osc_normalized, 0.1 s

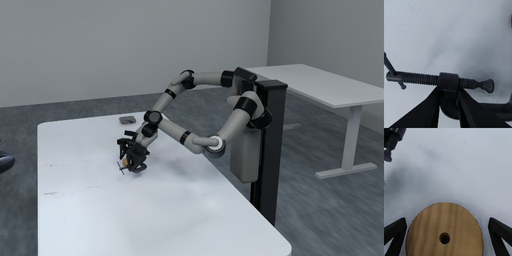R 594 -94 34, 51 61 -61, 77 -64 1, 89. L 607 49 52, 34 -19 -92, -71 -70 -11, 19. Base. Camera 853 1640 823, -30 -89 -34, -95 32 0

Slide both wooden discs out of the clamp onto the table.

[0.000, 0.000, 0.000, 0.000, 0.000, 0.000, -1.00, 0.007, 0.011, -0.001, 0.005, 0.015, 0.022, 1.00, 0.000, 0.000, 0.000]
